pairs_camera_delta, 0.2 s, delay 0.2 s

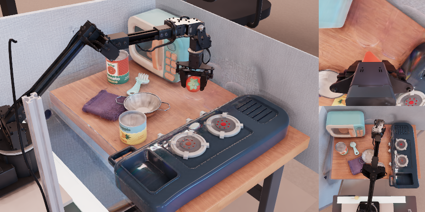R 91 -59 1091, 0 82 57, 94 19 -28, 39. Camera 648, 0 -82 -58

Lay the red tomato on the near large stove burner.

position x=+0 y=-5 z=-3 rotation rx=+0.5 ry=+0.4 rz=-0.8 grip=-7
